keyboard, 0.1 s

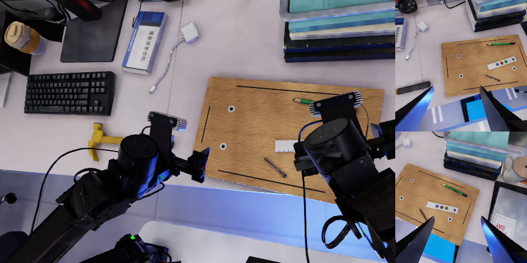R -26 656 149, -8 80 59, 99 0 15, 88. L -330 657 158, 22 81 54, 93 0 -37, 88. Camera 830, -41 88 25, 91 42 0

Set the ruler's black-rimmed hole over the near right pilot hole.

R> a1 f2 w1 k1 q3 l2 x39
